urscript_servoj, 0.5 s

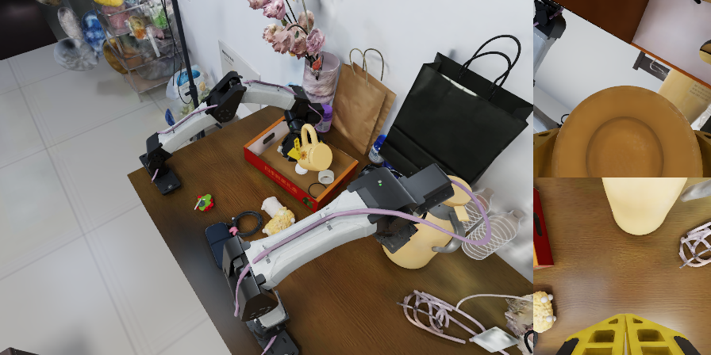R joints -13 80 97 -83 -9 -9, 285 -350 300, 42 6 -90, -2 -100 -7, 0. L joints -20 150 127 -78 83 -107, 393 -11 126, -37 -92 -13, 84 -27 -46, 82. Camera -99 -452 909, 35 47 -81, 80 -59 0
servoj([-0.2250, 1.3993, 1.7010, -1.4552, -0.1552, -0.1595]) # right
rq_move(255) # right
servoj([-0.3511, 2.6111, 2.2147, -1.3594, 1.4402, -1.8681]) # left
rq_move(33) # left

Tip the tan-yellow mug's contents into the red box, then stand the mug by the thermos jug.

servoj([-0.2418, 1.3585, 1.6940, -1.4553, -0.1157, -0.1731]) # right
rq_move(253) # right
servoj([-0.3511, 2.5796, 2.2001, -1.3483, 1.4410, -1.8728]) # left
rq_move(72) # left
